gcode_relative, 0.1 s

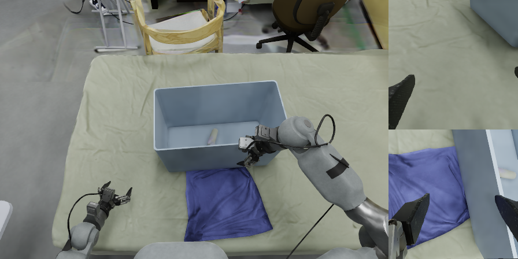R 475 -185 378, 16 41 -90, 98 -13 11, 75. L 427 329 156, 80 -21 -56, -27 -96 -2, 100. Camera 66 -30 1352, 47 2 -88, 0 -100 -2

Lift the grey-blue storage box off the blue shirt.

T1 G91 G1 X9.1 Y7.5 Z-0.7 A-1.1 B0.4 C2.2 S73.9
